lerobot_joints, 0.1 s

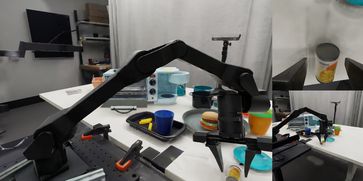R joints -36 146 120 -71 22 -41, 333 -322 26, -30 -25 -92, 14 -97 21, 47. Camera -71 -389 332, 67 69 -26, 71 -70 -3
{"j1.pos": -35.9, "j2.pos": 145.7, "j3.pos": 120.5, "j4.pos": -71.4, "j5.pos": 22.2, "j6.pos": -40.9, "grip.pos": 55}

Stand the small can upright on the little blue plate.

{"j1.pos": -36.1, "j2.pos": 146.3, "j3.pos": 121.1, "j4.pos": -71.6, "j5.pos": 22.1, "j6.pos": -40.8, "grip.pos": 20}
